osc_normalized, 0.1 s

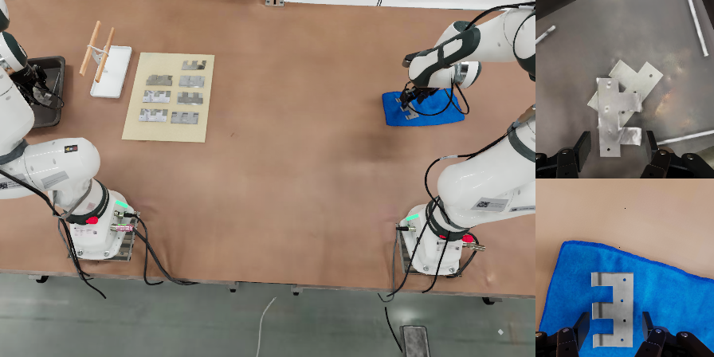R 459 -523 35, -1 0 -100, 36 -93 -1, 62. L 423 855 27, -1 6 -100, 98 -22 -3, 63. Camera -285 1 1067, 37 0 -93, 4 -100 2

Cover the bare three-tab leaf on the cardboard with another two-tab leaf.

[0.000, 0.000, -0.018, 0.000, 0.000, 0.000, -0.41, 0.000, 0.001, -0.015, 0.000, 0.000, 0.000, -0.42]
